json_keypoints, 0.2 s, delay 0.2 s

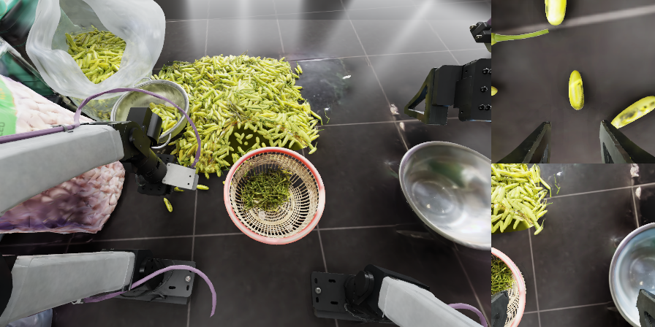R 272 -276 317, 48 1 -88, 0 -100 -1, 90. L 222 243 40, 2 0 -100, -100 2 -2, 33. Camera 48 -2 562, 43 6 -90, 7 -100 -4
{"right": {"points": [214.9, -277.9, 422.3, 272.0, -221.6, 317.6, 271.9, -331.2, 316.0]}, "left": {"points": [220.1, 242.2, 160.2, 195.3, 243.0, 39.8, 248.6, 242.0, 40.6]}}

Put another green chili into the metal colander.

{"right": {"points": [214.8, -277.8, 422.4, 271.9, -221.6, 317.6, 271.8, -331.1, 316.1]}, "left": {"points": [223.5, 226.4, 152.1, 195.1, 226.3, 32.4, 249.0, 228.6, 31.8]}}
